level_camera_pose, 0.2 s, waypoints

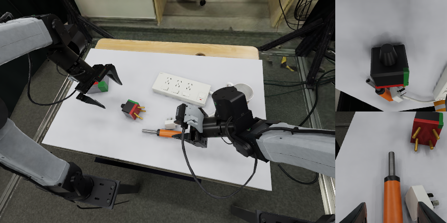R -13 478 169, -87 47 13, 15 0 99, 45. L -239 449 294, 43 88 -18, 49 -6 87, 98. Camera 551, -8 90 44, 100 9 0
R497619292413547513515500599045 L440612324543588482549494587098

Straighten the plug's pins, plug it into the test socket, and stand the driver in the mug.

R497619292413548513515500599044 L444615322548585477543500590098
